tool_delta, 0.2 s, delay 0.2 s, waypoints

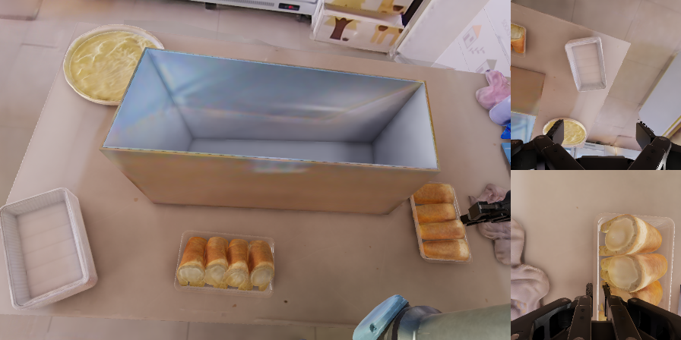R 623 695 215, -22 98 0, -97 -22 2, 14. L -347 323 40, -12 88 45, -97 0 -26, 88. Camera 745, 11 90 41, 99 -13 0

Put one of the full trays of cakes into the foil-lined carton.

R500498510500499502499
